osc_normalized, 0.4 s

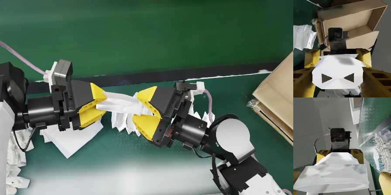R 217 6 223, 49 87 5, -20 16 -97, 91. L 233 85 234, 13 -97 -19, 19 -16 97, 48. Camera 59 9 804, 30 -3 -95, -9 -100 0

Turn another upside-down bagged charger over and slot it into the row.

[0.000, 0.012, 0.015, -0.009, -0.005, 0.008, -0.81, 0.000, 0.000, 0.000, 0.000, 0.000, 0.000, 0.10]
